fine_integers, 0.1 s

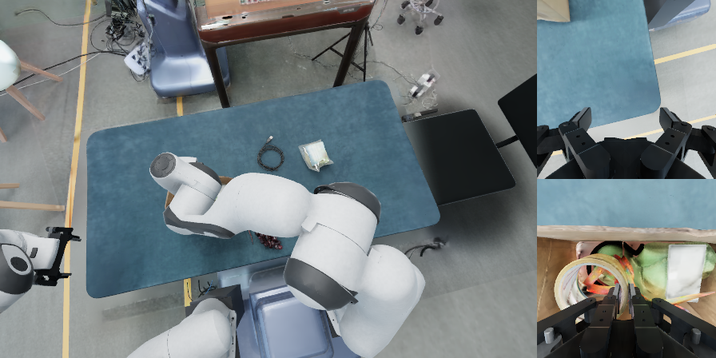R 429 213 117, 0 0 -100, -24 -97 0, 10. L 280 541 287, -4 1 -100, -97 23 4, 85. Camera 160 0 1022, 30 -6 -95, -20 -98 0
42940,21260,11651,31175,-3801,-50,994,27958,54140,28690,19278,-24466,-506,8474

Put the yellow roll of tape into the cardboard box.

43385,21513,10002,31185,-3813,9,7,27944,54131,28700,19266,-24463,-501,8490
